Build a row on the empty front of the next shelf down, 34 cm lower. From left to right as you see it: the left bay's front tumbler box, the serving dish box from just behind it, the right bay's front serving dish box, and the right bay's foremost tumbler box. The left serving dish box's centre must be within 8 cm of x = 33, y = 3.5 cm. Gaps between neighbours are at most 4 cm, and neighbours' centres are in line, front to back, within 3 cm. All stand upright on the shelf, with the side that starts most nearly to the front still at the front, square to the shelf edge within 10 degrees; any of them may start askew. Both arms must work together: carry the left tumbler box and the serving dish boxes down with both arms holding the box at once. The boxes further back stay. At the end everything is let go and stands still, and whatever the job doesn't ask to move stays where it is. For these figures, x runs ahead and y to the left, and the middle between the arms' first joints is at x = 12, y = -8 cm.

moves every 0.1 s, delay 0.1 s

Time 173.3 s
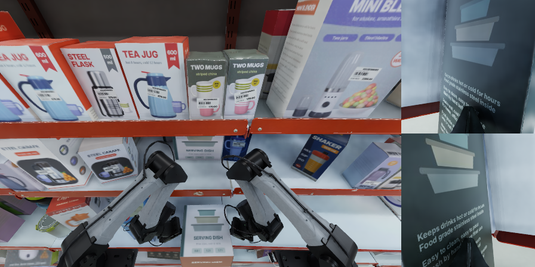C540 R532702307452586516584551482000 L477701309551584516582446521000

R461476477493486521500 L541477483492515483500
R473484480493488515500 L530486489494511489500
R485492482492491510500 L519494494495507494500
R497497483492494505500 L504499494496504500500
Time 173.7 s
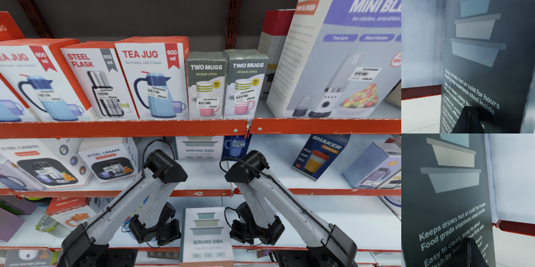C540 R532701304450586513584552483000 L476700305550586509583449522000

R508502481492497500500 L491504494496501506500
R512501485494498500500 L488504497498500506500
R517501487496498498500 L486503499500499506500
R513501498500501498500 L491504504502497504500
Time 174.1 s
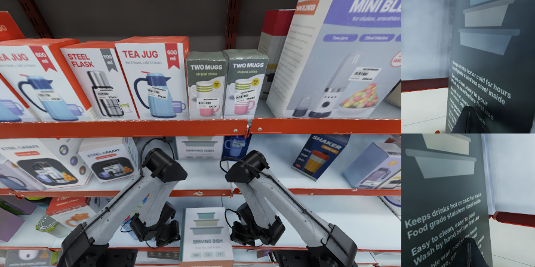C540 R533702302450586509584551481000 L475701303547588505586453522000

R505501508503503498500 L495507508503494504500
R503503517507507496500 L497509515506490504500
R503505525509511494500 L497511522509485505500
R503507530511514494500 L495513526510482505500
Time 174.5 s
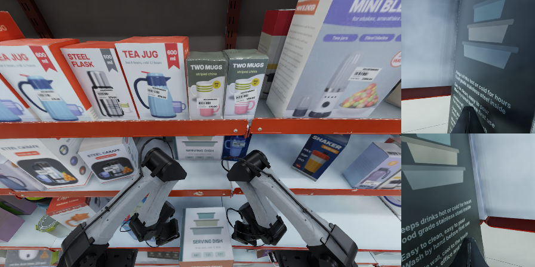C540 R535702304453587514585549479000 L474701307545588512585453524000

R504508530511515493500 L493515526509481505500
R504509527510515494500 L493516527508481504500
R503508526509515495500 L494516528508482503500
R503507521507512496500 L496515524507485501500
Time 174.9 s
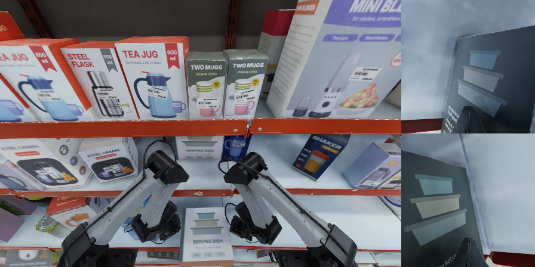C540 R535705313461587530584547473000 L474703315541587528581452532000

R502505519506510497500 L496515521505487500500
R502504511504507497500 L495513511503491501500
R503503504502504498500 L495510505501494501500
R503503500 L494509502500496501500
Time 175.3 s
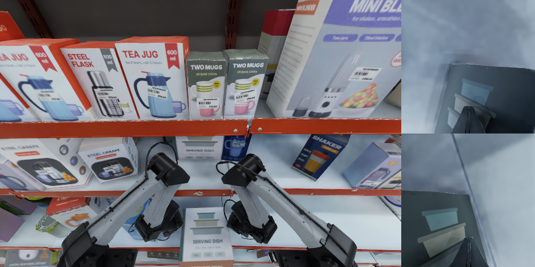C540 R534706319466586539582547468000 L475704321539585537578449537000

R503502499 L495509501500497501500
R502501500 L495509500500497501500
L495509499499497501500
L495508499499497502500
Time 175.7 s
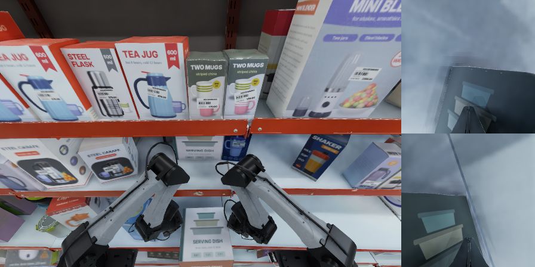C540 R535706319468586539582546467000 L475705322539584537577448537000

L495508499499497502500
L495508500500497502500
L496508500
L496508499
L496508499
L496508499
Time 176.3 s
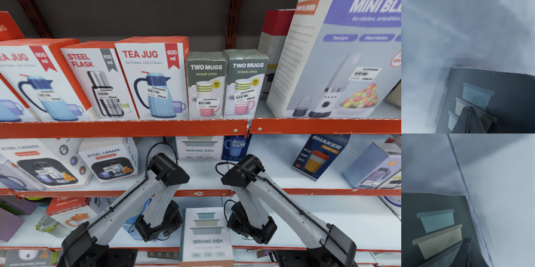C540 R535707319468586539583546467000 L474705322538584538577448538000

L496508499
R489502506499500503500 L502514492494496498500
R477503512497500507500 L507520486488495494500
R464493510498498514500 L524505493492499487500
R453482506499495521500 L542486501498505480500
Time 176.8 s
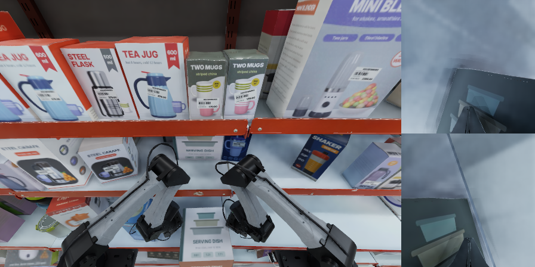C540 R534708320468587538582546465000 L475707321538585537574449543000

R444467512504494525500 L550471509505508478500
R434453518508493530500 L559459515510510476500
R437445512505494531500 L557452511509509478500
R439440505501495531500 L556446505507509480500
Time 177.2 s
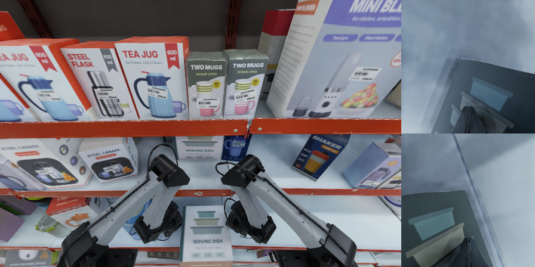C540 R533706321464584542578551464000 L475704322541582540571444542000

R438429497496496530500 L560434497501510481500
R434418496494497529500 L563425494498510480500
R433412496492497529500 L562421492494509477500
R432410496493496530500 L563420490492508474500
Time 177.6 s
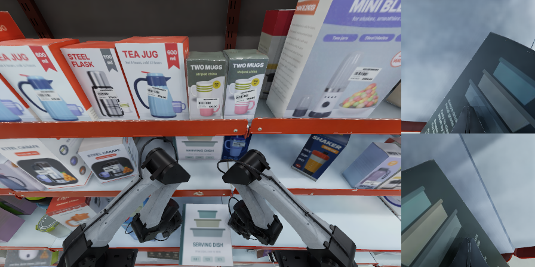C540 R534695315464586537574550455000 L476692318538584538574448543000

R433411498492497536500 L561423489489505468500
R435415497491497540500 L560425488487503462500
R437420497489498543500 L559430490487501459500
R440422499489499544500 L559431492487499458500
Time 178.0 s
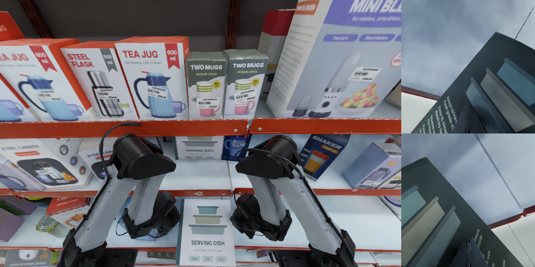C540 R532678311459585532564552444000 L475676315541584535565446553000

R444438505496497538500 L559446495492502462500
R445452509504493532500 L558459498497504467500
R443458516510490529500 L559465511505506471500
R440461520513487527500 L560468519511508474500
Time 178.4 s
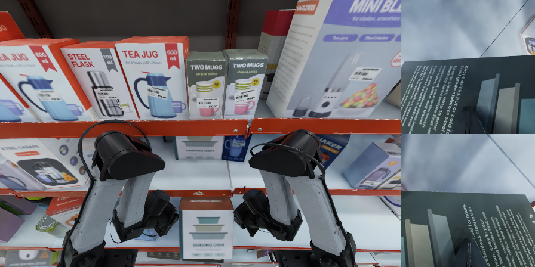C540 R533671313454580539548559435000 L476669314548579538547440565000

R439470515511483523500 L561474520513512479500
R437474515512481520500 L560479522514514483500
R437480514514477514500 L562485521516519489500
R437485510515473509500 L564489518518525493500
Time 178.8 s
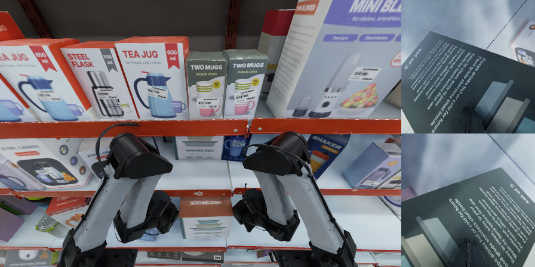C540 R533672319456577547546564438000 L476671319546576545545436563000

R438485506515471508500 L565487513517529493500
R438484503514471508500 L567485510516531492500
R436481505514472510500 L568484508515531491500
R434479507514473511500 L568485507514531490500
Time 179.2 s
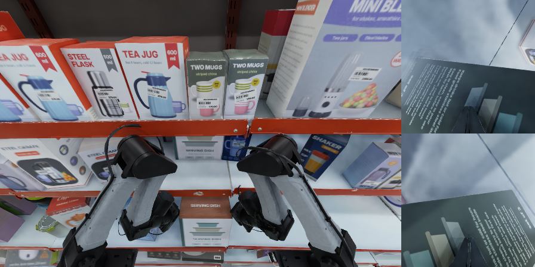C540 R533677318462580546561559448000 L475675321540578547560438551000

R437483509513473510500 L563491504511530492500
R442488510511473508500 L559497501508530495500
R457494506507477503500 L547502498505527498500
R471499501504481499500 L534506495502522501500
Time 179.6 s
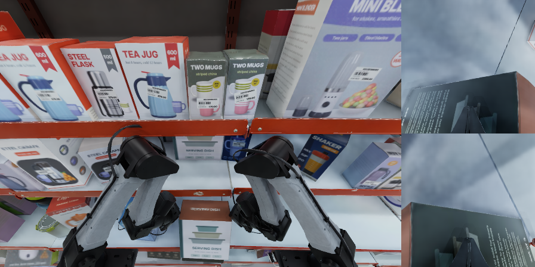C540 R533679318464581546572555459000 L474677322537580548572443539000

R486500498501488499500 L518509490498516503500
R501502496499494496500 L502512487495510506500
R506500492498495497500 L499506486495509503500
R510497489498495498500 L495499488497507501500
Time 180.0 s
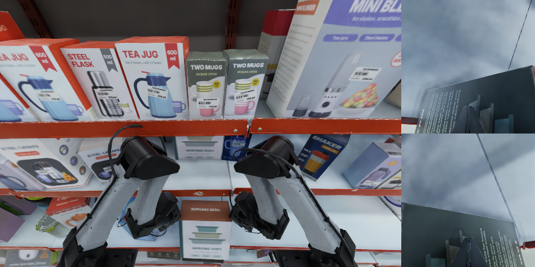C540 R533680318466583544577552462000 L474679320534583544580450533000

R507497490498495499500 L498497493498505499500
R505497491498495499500 L498497495499503499500
R499496496500496501500 L502497500
R498496497500497501500 L503497500
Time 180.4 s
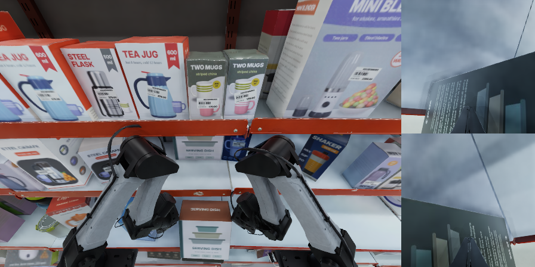C540 R535680316467584542579549463000 L473680318536584540581451531000

R499496497500497501500 L502498500
R499496497500497501500 L502498500
R499496497500497501500 L502498500
R499496497 L502498500
R499496497 L502498500
R498497498 L502498500
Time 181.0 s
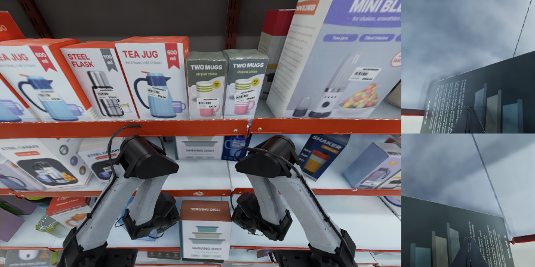C540 R536680315466585541579549464000 L473680318536584540581450531000

R498497500 L501498500
R498497501 L501498500
R498497501
R499498501
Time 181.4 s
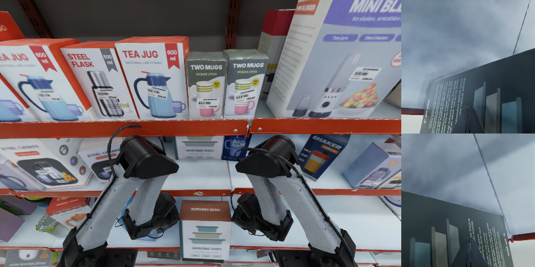C540 R535680315465585541580549465000 L473679317537584540581450530000

R498497501
R499498501
R498497501
R498498501
R498497501
R498497501
R495497493490513508500 L502500495493493495500
R491497485481526516500 L504499490485486490500
R489496491476536522500 L506500493484482488500
R489497497475540524500 L508500497485480487500
R487498499477537522500 L510502497482474486500
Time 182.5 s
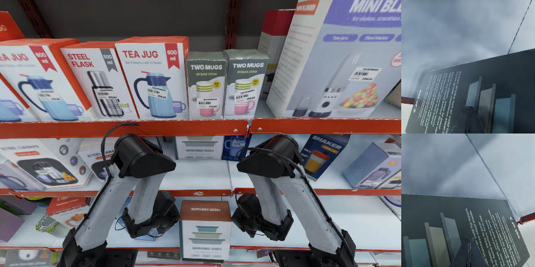C540 R535680312463586535564551442000 L475678316540584536573447543000

R483498501479534521500 L513502498479468484500
R473491505486522520500 L522495501483475482500
R467485507492512520500 L532488505489485481500
R461478509497504521500 L541481508495494479500
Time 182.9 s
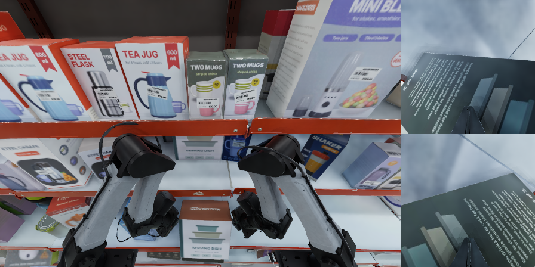C540 R532680312459586532534546418000 L474679314540586531554450568000

R453471510500498524500 L550476510498499477500
R445459512504492527500 L557464513500502474500
R437449514507487530500 L564453515502505471500
R438444513512485528500 L560450512507508472500
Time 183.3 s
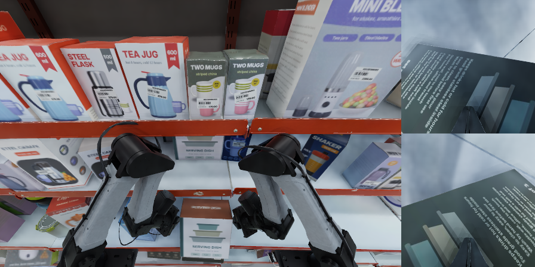C540 R533678313458584534526547415000 L476677316542585533544449574000

R438441511517483527500 L556452506511512474500
R440445507519481524500 L555455501512513475500
R443452504519480521500 L554457498512513476500
R440458508520478518500 L559463500513514478500
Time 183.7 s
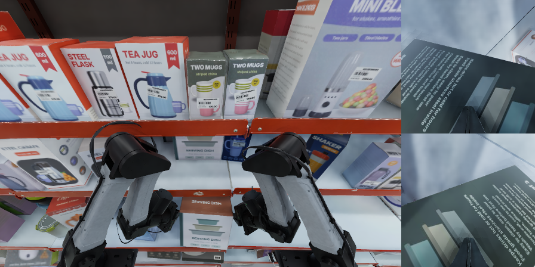C540 R533672315456578544524558422000 L476670319545577545537438569000

R437462514522476516500 L562469504515515480500
R438472514522473511500 L561478509517519486500
R440482511521470507500 L559485509518524491500
R439488506517468506500 L561487510516528492500
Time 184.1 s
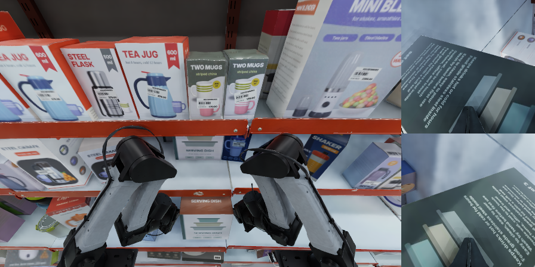C540 R533669320458573554533568434000 L476669319544573552538433563000

R440490503512468506500 L564487511514529491500
R439489503510469508500 L566487511512529489500
R436488505509469509500 L566487511511530489500
R436487505509470511500 L566488510511530489500
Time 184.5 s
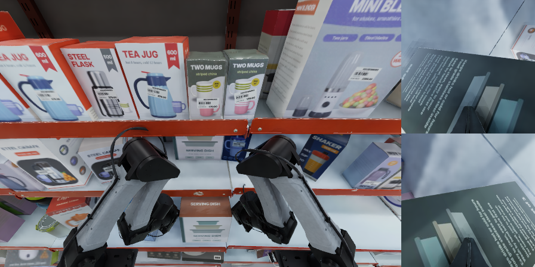C540 R533673320461576551552564444000 L476673320542576550553435554000

R434486506509471512500 L566488508510529490500
R434485506508472513500 L566489507509529490500
R438489505507473511500 L569490508508529489500
R443498502505474508500 L565497506508529492500
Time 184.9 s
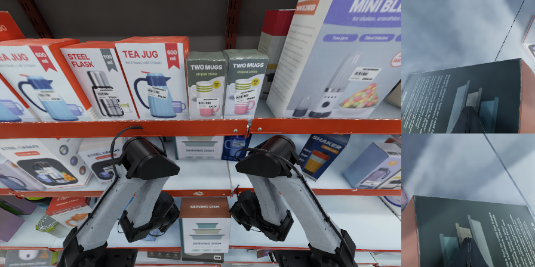C540 R532675320461578550563562453000 L475676321539578549566439544000

R447505499504474505500 L561504503506529495500
R460508497502479502500 L547508501504523498500
R473508496501484499500 L534509500502517500500
R500500500500500500500 L500500500500500500500
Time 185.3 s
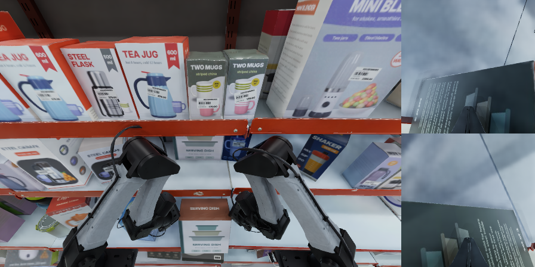C540 R532679319463581545574555461000 L473678320536581545577446535000

R500500500500500500500 L500500500500500500500
R496499502
R495500501 L504500501
R495500502 L504500501
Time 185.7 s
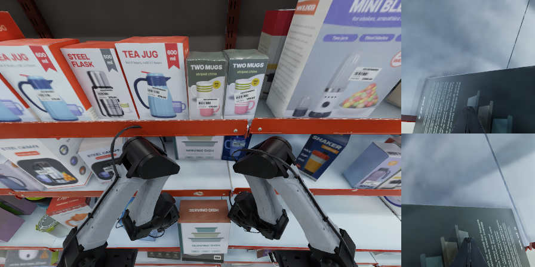C540 R531680319462581544575555464000 L473679320536582545579448533000

R496500502 L504500501
R496500502 L503500501
R496500502 L501500500500500500500
R495500502 L500500500
R495500502
R495500502
R496500502
R496500502
R496500502
R495500502
R496500502
R496500502
R495500502
R495500502
R495500502
R496500502
R496500502
R496500502
R497500502
R499500501500500500500
R500500500
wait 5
R501500497498503501500 L499501494496499499500
R503499494496506501500 L497502488493497499500
R506498490493512502500 L495502479488497499500
R507495487491516503500 L493503471485497500500
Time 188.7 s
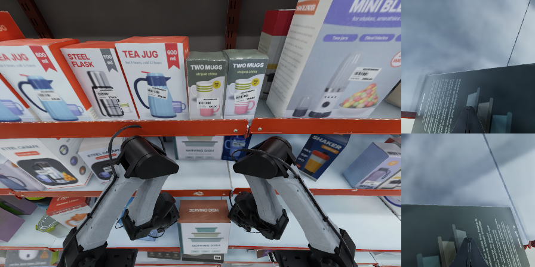C540 R532680318463582543575554461000 L473679318536583542578448536000

R504488487492520505500 L493502468486500502500
R503483487493523506500 L496501467487503504500
R502476488496523506500 L499500468491508508500
R502470491499523506500 L503498471495513509500
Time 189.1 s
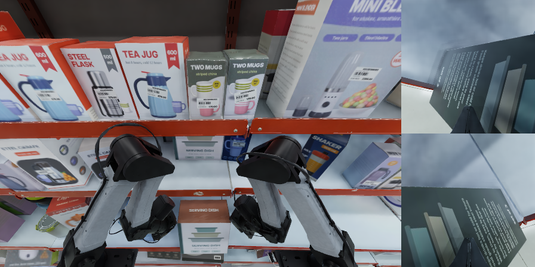C540 R533677311467586539567551445000 L470679309532590529580458542000

R500465497504521506500 L506498477501517510500
R499462502507518506500 L506499482504518511500
R499462507510515505500 L507501487508520512500
R499461510512512504500 L509501492511520512500
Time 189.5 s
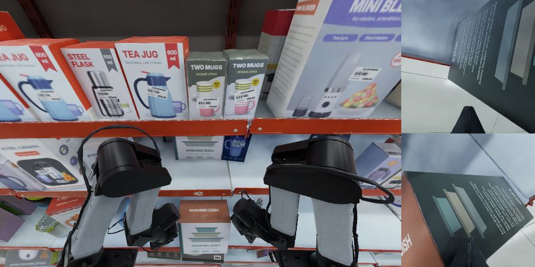C540 R532666308469584544556554437000 L471678298526595519591469528000

R499461512513509503500 L512502497513521511500
R499461513514507503500 L512502498514521511500
R499460514515505503500 L512503498515521512500
R502462514515504501500 L512503498516521512500
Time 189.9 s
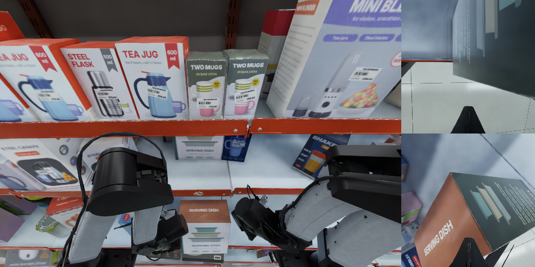C540 R531654309469578555550562440000 L475679294521595522597477504000

R504462515515503501500 L513504500516521511500
R504463516516502500500 L511506500516520512500
R505464516516500499500 L508509500516520513500
R508466516516500497500 L507511500516520514500
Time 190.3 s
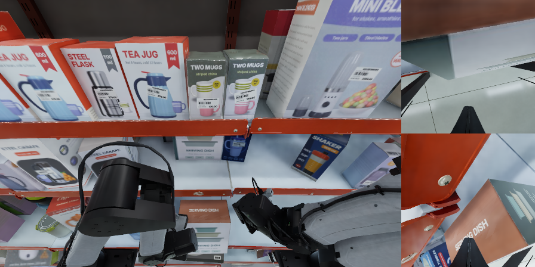C540 R530642313466568565547572449000 L481679291520593530597486479000

R508468518516500497500 L507513501516520514500
R509471520515500496500 L508514501516520514500
R513476523514500494500 L508515501516520515500
R513478525513500494500 L507516502516520515500
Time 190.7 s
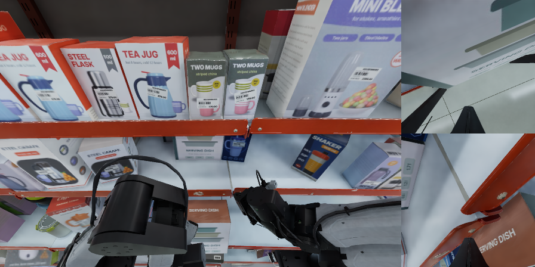C540 R531631318464557574546579461000 L485682289517591537591499459000

R514482526512500493500 L508518503516519515500
R513487526511499492500 L508520503516519515500
R514489528511498491500 L508522503517520516500
R515492529510498490500 L509523503517521517500
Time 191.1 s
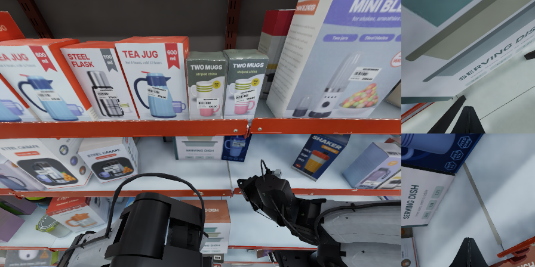C540 R535624328468547583547583471000 L490687288515588545581515443000

R516496530509497489500 L509525503517521517500
R516497530508496489500 L509525504517521517500
R515499530507496489500 L508525504517521517500
R512498528507495491500 L506523504516519516500
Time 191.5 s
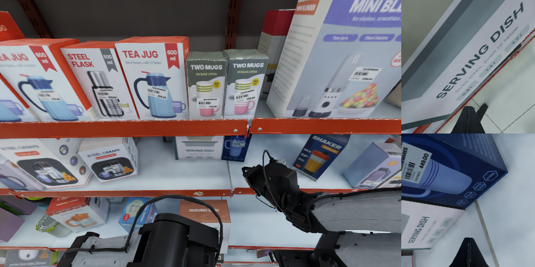C540 R543621339473539588552583479000 L496695287514584553565532431000

R507497523506495493500 L503519505514515514500
R503495520506495494500 L500516505512513512500
R502493519506495495500 L499515505511511511500
R502494518505496496500 L498514504511510510500
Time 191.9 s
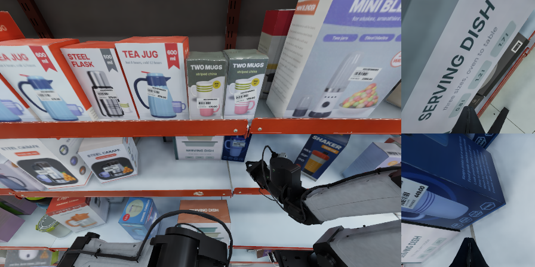C540 R547621346475536590558580485000 L500700287514580558551545426000

R502494516504497497500 L497513504510509509500
R500494514504497497500 L496511504509508508500
R499494511503498498500 L494509504508506507500
R499495511503498499500 L493510504507505507500
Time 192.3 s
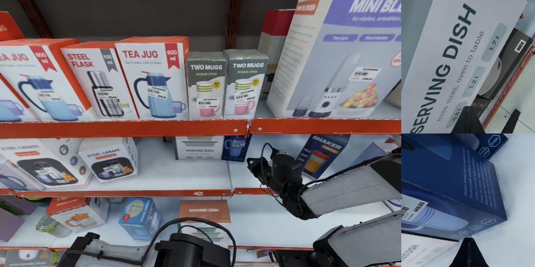C540 R549621349474534590561578488000 L502702286514578561543550425000

R501494512504498499500 L493511503507505507500
R502495513504499499500 L494511503508506507500
R501495512503498499500 L494511503508506507500
R499495510 L493509504507504506500
